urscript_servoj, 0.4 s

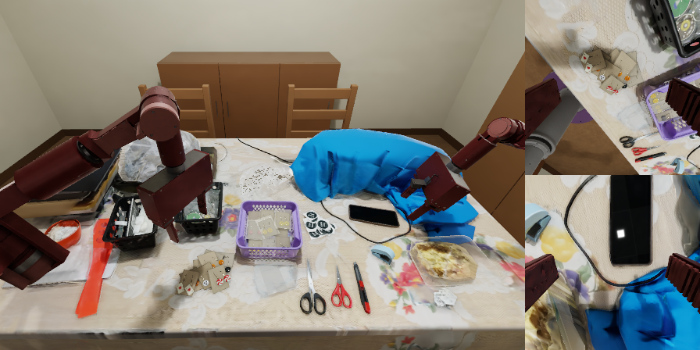R joints -4 43 11 -54 103 82 -71, 658 -461 107, 9 37 -93, 97 -24 0, 92. L joints 3 79 -27 -87 -80 115 -133, 508 175 196, -1 1 -100, 88 -48 -1, 92. Base. Camera 96 0 650, 80 0 -60, -1 -100 0
servoj([-0.0644, 0.7426, 0.1966, -0.9505, 1.8018, 1.4398, -1.2448]) # right
rq_move(0) # right
servoj([0.0478, 1.3829, -0.4634, -1.5113, -1.3936, 2.0006, -2.3185]) # left
rq_move(0) # left
set_base([0.000, 0.000, 0.0000])

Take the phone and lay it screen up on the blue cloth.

servoj([-0.0240, 0.6410, 0.1847, -1.0874, 1.8226, 1.4692, -1.1947]) # right
set_base([0.000, 0.000, -0.0004])
